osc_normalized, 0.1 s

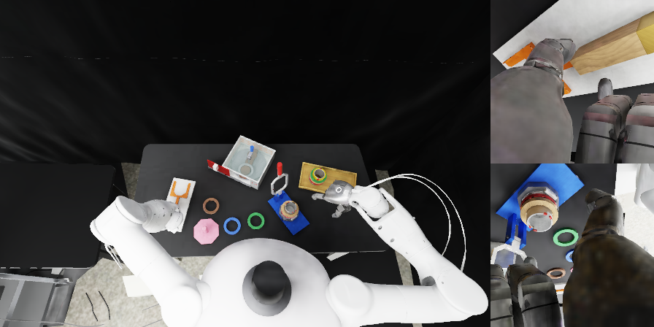R 345 -272 238, 1 0 -100, -74 -67 0, 84, tips -53 -54 197, -49 -152 196, -18 -80 94, 2 -80 88, 23 -81 82. L 380 403 45, 13 -27 -95, 16 96 -25, 43, tips -43 75 196, -43 128 197, -17 77 97, 3 78 91, 24 78 85. Camera 8 50 1295, 45 1 -90, 0 -100 -1

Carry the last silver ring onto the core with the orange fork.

[0.000, 0.000, 0.000, 0.000, 0.000, 0.000, -0.83, 0.000, 0.000, 0.000, 0.000, 0.000, 0.000, 0.000, 0.000, 0.000, 0.000, 0.000, 0.000, 0.000, 0.000, 0.000, -0.003, 0.001, -0.028, 0.002, 0.003, 0.008, 0.34, 0.006, 0.011, -0.004, 0.005, -0.016, -0.003, 0.000, 0.000, 0.000, 0.000, 0.000, 0.000, 0.000, 0.000, 0.000]
